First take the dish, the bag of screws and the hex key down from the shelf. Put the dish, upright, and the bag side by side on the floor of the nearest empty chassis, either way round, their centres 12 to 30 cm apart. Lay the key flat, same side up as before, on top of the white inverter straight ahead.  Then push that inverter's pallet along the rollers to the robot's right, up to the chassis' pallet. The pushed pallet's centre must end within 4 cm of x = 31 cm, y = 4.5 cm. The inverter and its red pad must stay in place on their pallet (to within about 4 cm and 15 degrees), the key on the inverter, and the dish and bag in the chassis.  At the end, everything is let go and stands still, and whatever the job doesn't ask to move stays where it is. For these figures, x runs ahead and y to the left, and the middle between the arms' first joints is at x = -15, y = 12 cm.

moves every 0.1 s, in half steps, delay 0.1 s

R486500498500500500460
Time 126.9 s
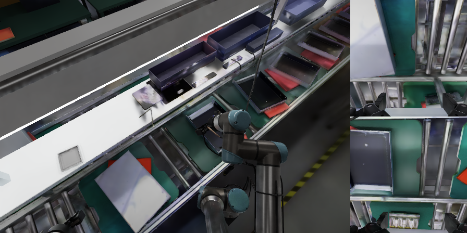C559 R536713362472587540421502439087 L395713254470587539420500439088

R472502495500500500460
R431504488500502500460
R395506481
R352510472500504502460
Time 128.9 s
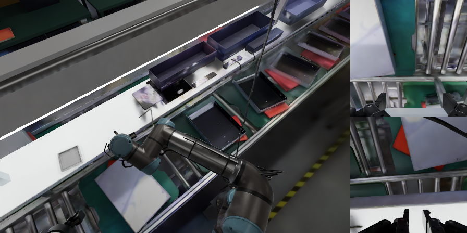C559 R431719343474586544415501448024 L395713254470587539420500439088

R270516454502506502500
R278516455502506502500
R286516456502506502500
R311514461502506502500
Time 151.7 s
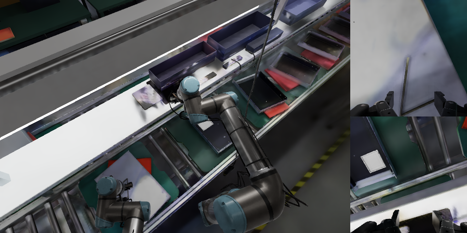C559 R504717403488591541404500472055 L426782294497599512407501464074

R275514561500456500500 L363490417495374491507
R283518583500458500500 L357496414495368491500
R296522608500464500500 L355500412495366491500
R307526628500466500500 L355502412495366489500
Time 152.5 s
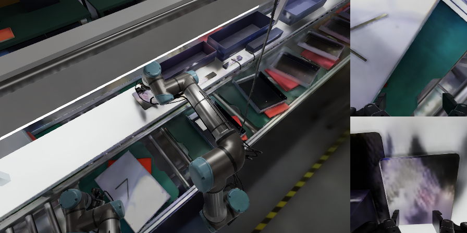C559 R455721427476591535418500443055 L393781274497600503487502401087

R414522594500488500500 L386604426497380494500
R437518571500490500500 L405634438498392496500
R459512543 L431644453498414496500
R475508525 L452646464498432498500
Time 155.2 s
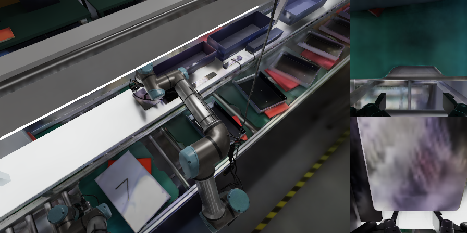C559 R445730435474591533422500437055 L373810260500600500562500421087

R575498410500502500500
R578498407
R578498405
R576498406
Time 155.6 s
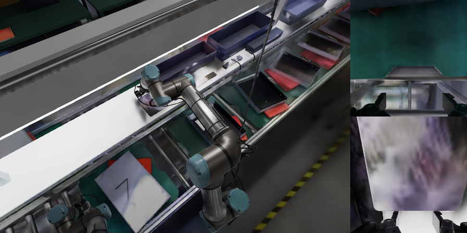C559 R454730425474591533422500438055 L373810260500600500561500421087

R564498421
R552498436
R536498456
R523498475
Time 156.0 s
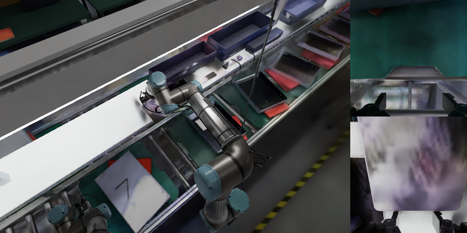C559 R462730415474591533421500438055 L373810261500600500561500421087

R514498486
R507498495
R504498498
hold
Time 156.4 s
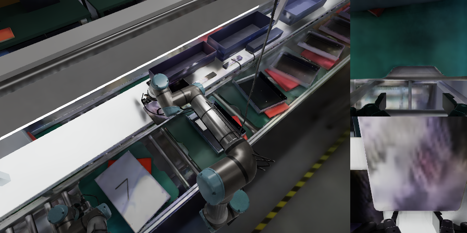C559 R464730413474591533421500438055 L373810261500600500561500421087

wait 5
R500488500502504504490
R500474500501508506490
R512452483503524525490
R522436468505538541490
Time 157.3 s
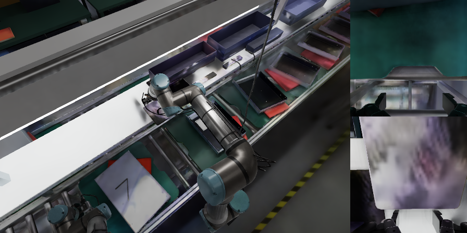C559 R464728413473590534421499439053 L373810261500600500561500421087

R543432443506554563494
R560432423509566580500
R572440406507572592500
R579448397506574599500
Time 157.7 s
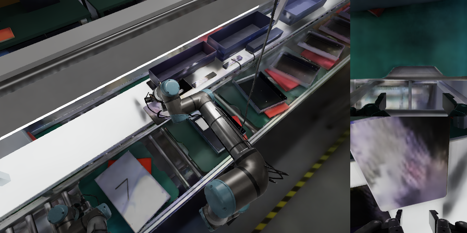C559 R468720407461581543412481456045 L373810261500600500561500421087

R581462393501572605500
R583472393499568609500
R581486397495560612500
R579498399492554616500
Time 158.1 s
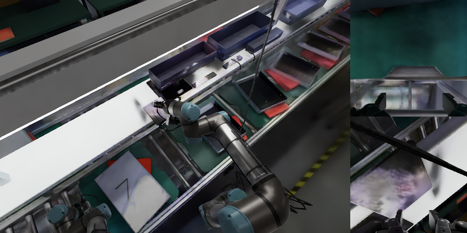C559 R478715395446560559419445483045 L373810261500600500561500421087

R572508406492546614500
R567516411491540612500
R558528422494532602500
R550536434495526592500
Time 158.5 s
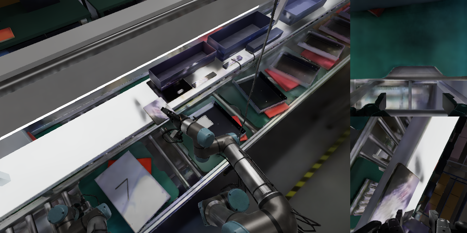C559 R487715385438534570451413499045 L373810261500600500561500421087

R538552448499520578500
R529566463502514567500
R510572485506508553500
R496572503507504543500
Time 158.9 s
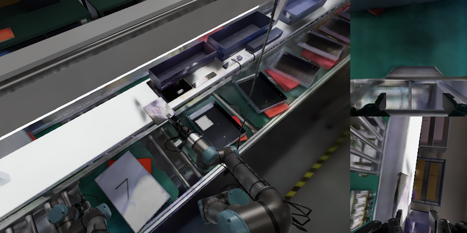C559 R492720378437512576484401503045 L373810261500600500561500421087

R477556525505502529500
R463538540504502519500
R460524544501500510500
R462512544
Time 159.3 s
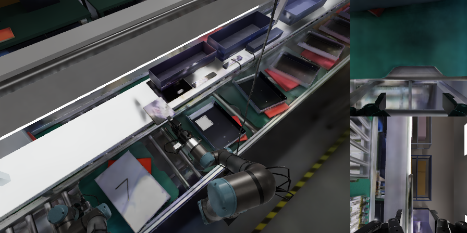C559 R490727380437501577498400500045 L373810261500600500561500421087

R472506533
R481504522
R488502513
R493502507
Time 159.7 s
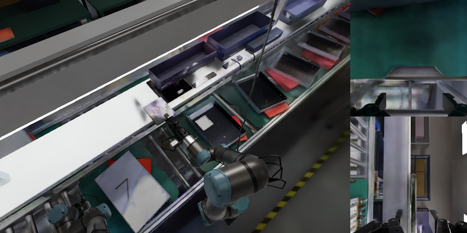C559 R487728385437500577500400500045 L373810261500600500561500421087

R496502503
hold
hold
hold
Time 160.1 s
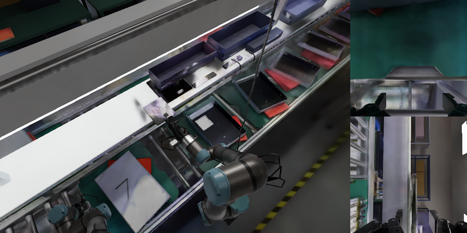C559 R486728385437500577500400500045 L373810261500600500561500421087

hold
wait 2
R502500498500500500460
R502500498500500500460
R502500498500500500460
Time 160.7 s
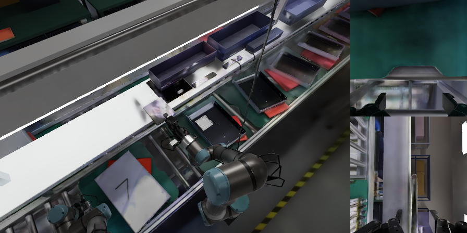C559 R486729385437500577500400500045 L373810261500600500561500421087

hold
R502498500500500500461
R500498500500500500476
R500498500500500500490
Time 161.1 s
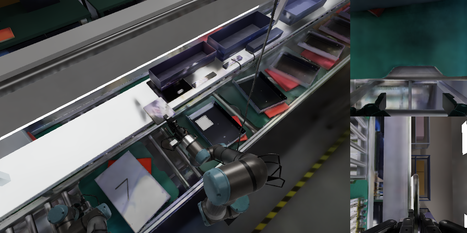C559 R486729385437500577500400500008 L373810261500600500561500421087

R500500500500500500494
R500486500500500500495
R500472500
R500462500
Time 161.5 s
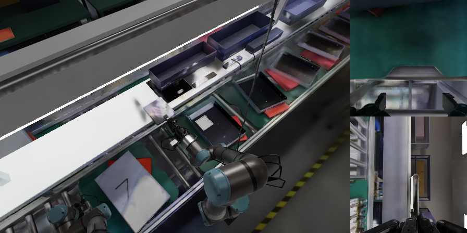C559 R486728385437500577500400501004 L373810261500600500561500421087

R500454502
R500464502
R500474502
R498486500
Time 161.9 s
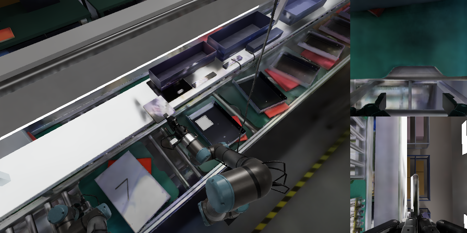C559 R486724385437500577500400501004 L373810261500600500561500421087

R498492500
R498496500
hold
hold
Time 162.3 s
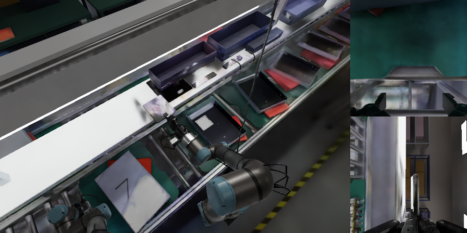C559 R486723385437500577500400501004 L373810261500600500561500421087

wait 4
R512500497500508500496
R523500493500514500496
R555498482500532498496
R582496470498546498496
R609496461496560498496
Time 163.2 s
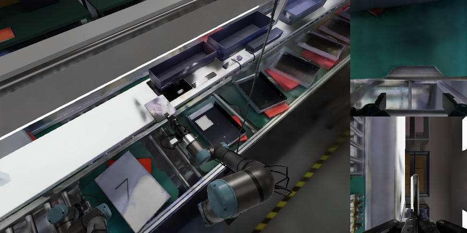C559 R489722384441500581500400500004 L373810261500600500561500421087

R628496455496570498496
R643500453494578499496
R651506454494582499496
R668520464488588501496
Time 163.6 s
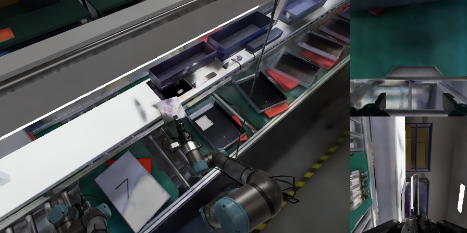C559 R503721380466502594500400502004 L373810261500600500561500421087

R680532473484594500496
R692556495477596503496
R698576514473598505496
R693596537469592508496
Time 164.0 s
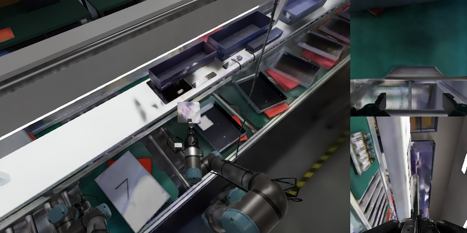C559 R524725377503508600502400508004 L373810261500600500561500421087

R687612555465588510496
R679626566462580512496
R675636571462574514496
R671644571464568516496
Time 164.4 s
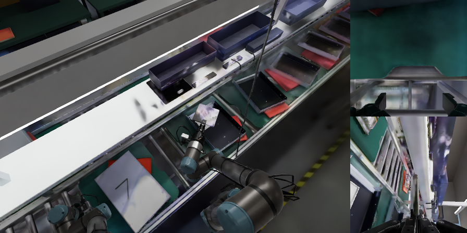C559 R546738383538523590512403520004 L373810261500600500561500421087

R667652569466564518496
R662660564467558522496
R658666559469552524496
R647664554471546525496
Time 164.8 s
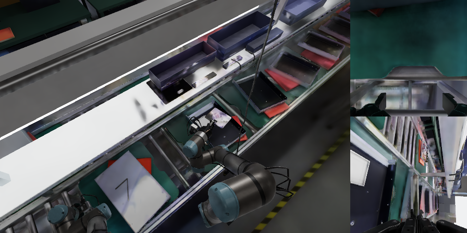C559 R566756392558539572525408529004 L373810261500600500561500421087

R639660549475542523496
R616644540479534520496
R595628532482528516496
R570610523486520512496
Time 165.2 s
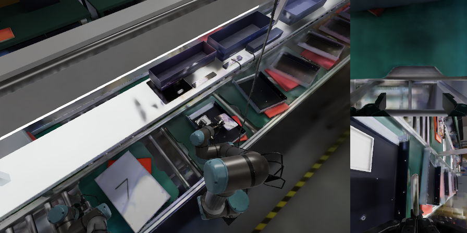C559 R582775398565551556539414533004 L373810261500600500561500421087

R548594516491514509496
R533584510495510505496
R521578507498506504496
R514568504
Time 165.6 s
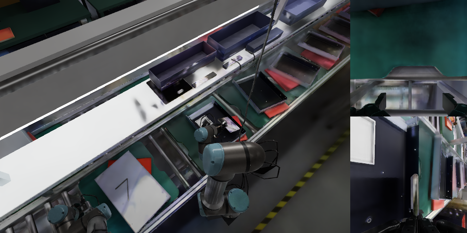C559 R589785401566556550545417534004 L373810261500600500561500421087

R508558501
R504542498
R502528496
R502516496
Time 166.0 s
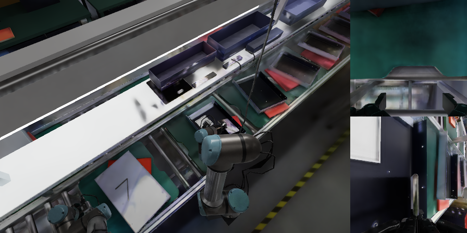C559 R590793401566557549546418533004 L373810261500600500561500421087

R502510496
R502506498
R502504498
hold
